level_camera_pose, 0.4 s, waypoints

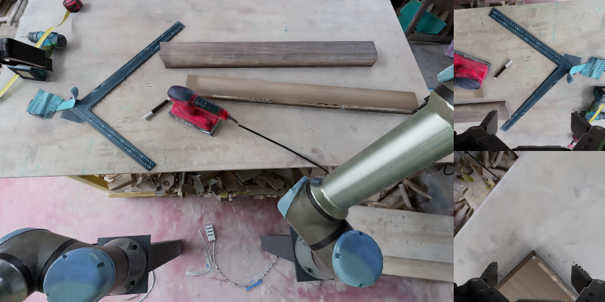R 766 716 458, 0 100 0, -76 0 -65, 88. L -370 337 299, -1 88 47, -100 -3 3, 87. Camera 758, 2 94 35, 100 -2 0
R692679365500600500424500435088 L408584325499588547400497503087

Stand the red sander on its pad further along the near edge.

L421594337502592538410486541087
